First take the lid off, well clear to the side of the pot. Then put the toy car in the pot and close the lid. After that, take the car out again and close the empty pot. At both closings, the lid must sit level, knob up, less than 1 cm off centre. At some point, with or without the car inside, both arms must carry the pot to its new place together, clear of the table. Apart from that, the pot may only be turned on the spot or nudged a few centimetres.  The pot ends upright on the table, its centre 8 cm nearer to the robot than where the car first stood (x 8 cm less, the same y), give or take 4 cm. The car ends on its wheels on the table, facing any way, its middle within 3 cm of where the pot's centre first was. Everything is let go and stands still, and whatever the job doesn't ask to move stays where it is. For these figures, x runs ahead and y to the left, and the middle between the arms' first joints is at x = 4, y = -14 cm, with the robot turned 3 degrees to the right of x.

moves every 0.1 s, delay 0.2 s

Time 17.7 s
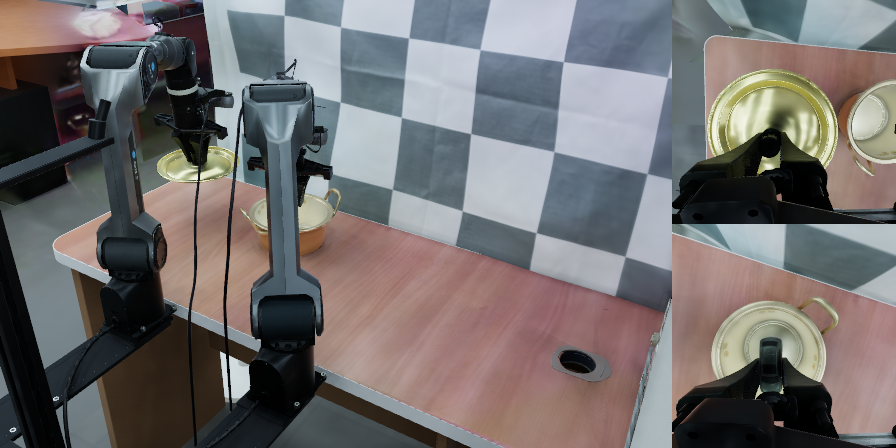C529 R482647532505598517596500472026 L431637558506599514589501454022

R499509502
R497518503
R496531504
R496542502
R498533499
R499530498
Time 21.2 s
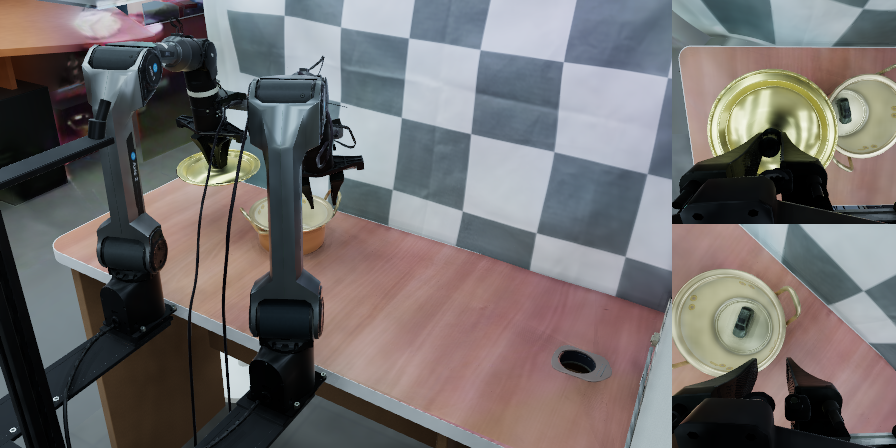C529 R498642521509598519599489512037 L444637552508599512584500445022

R536496477502484496494 L536500477500509502490
R535496478502484496494 L536500477500509502490
R533496479502484496500 L535500477500509502490
R527496483503487497500 L535500478500509501490
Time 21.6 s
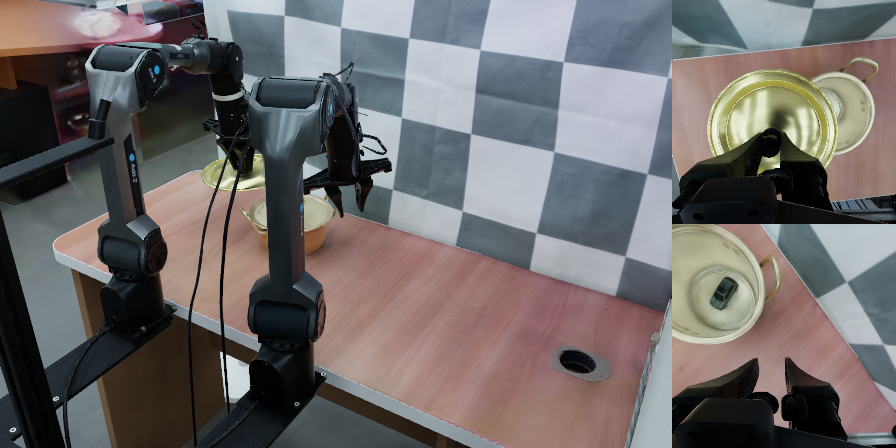C529 R510641512510597521594484529033 L457636546510599511577499437022

R521496487503490498500 L535500478500509501490
R517496490503492498500 L535500479501509501490
R510496495502495499500 L534508481500510502490
R505496498502498500500 L533516483499511503490
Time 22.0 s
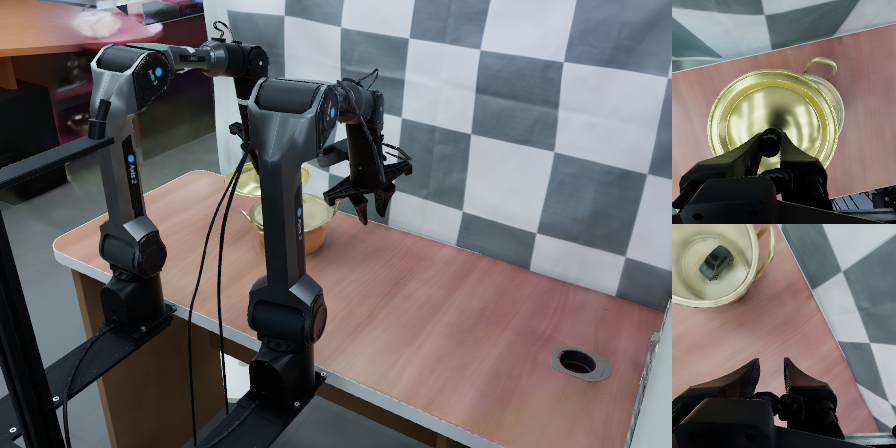C529 R519641506510597523588481542031 L470636538511599509570499429022

R501496500 L523515489499508503490
R501496501 L513522496501508502490
R501496501 L506529501502508500490
R501496500 L502531503502506500490
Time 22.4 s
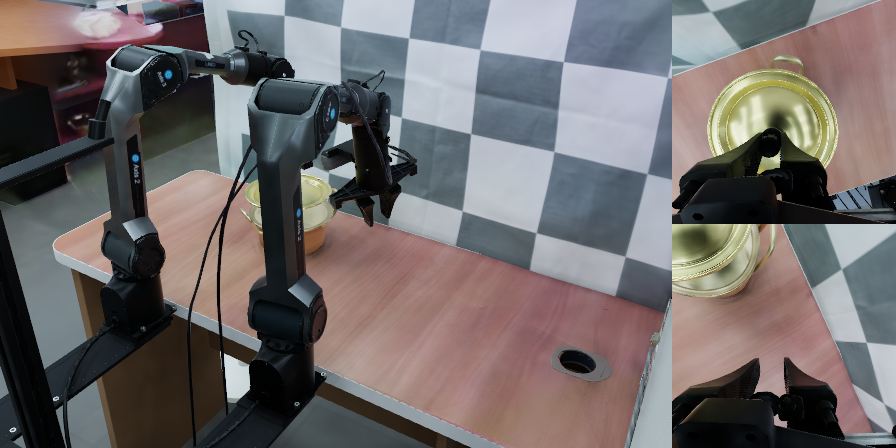C529 R521641505510597524587480545031 L479641532509599505562498422022

R501497501 L500530501501505501490
R500498501 L500522501501503501490
L500515501
L499509501502501500519
